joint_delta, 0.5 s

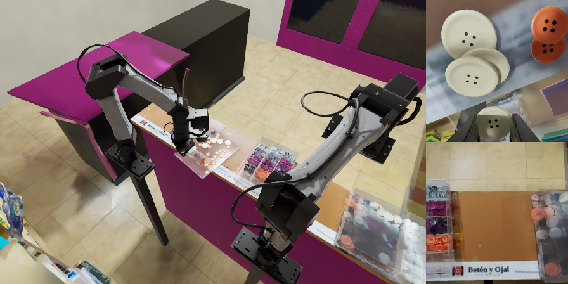R joints -14 77 98 -83 -7 -12, 277 -357 323, 49 0 -87, 0 -100 0, 98. L joints -45 88 43 -48 -1 -19, 154 161 24, -3 4 -100, -44 -90 -3, 22. Camera -280 -312 827, 52 38 -76, 60 -80 0

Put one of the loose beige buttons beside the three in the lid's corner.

L497495500505509504496
